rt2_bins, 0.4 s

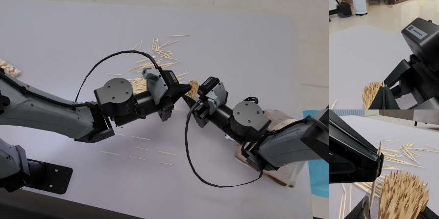R 294 16 39, 56 82 -14, 82 -57 0, 39. L 280 25 92, 59 -79 -19, -80 -60 0, 1. Camera 47 -9 550, 34 16 -93, 19 -98 -10

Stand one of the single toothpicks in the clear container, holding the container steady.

0 128 128 128 128 128 128 174 128 128 127 128 128 128 255
